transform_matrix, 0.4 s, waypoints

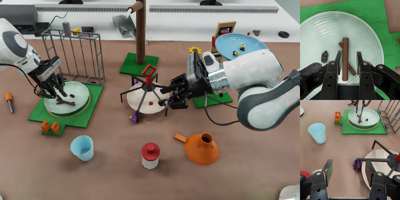R 312 -64 219, 14 80 -58, 99 -16 1, 52. L 441 365 70, -14 -40 -91, -95 32 1, 24. Camera -134 6 728, 65 -4 -76, -2 -100 3
right matrix: 0.090 0.987 0.137 0.312 0.572 -0.164 0.804 -0.064 0.815 0.006 -0.579 0.219; gripper: 0.052
left matrix: -0.287 -0.947 -0.143 0.441 -0.859 0.321 -0.399 0.365 0.424 0.008 -0.906 0.070; gripper: 0.024

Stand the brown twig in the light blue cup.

right matrix: 0.090 0.987 0.137 0.312 0.572 -0.163 0.804 -0.064 0.815 0.006 -0.579 0.219
left matrix: -0.290 -0.947 -0.136 0.446 -0.859 0.320 -0.399 0.360 0.422 0.001 -0.907 0.064
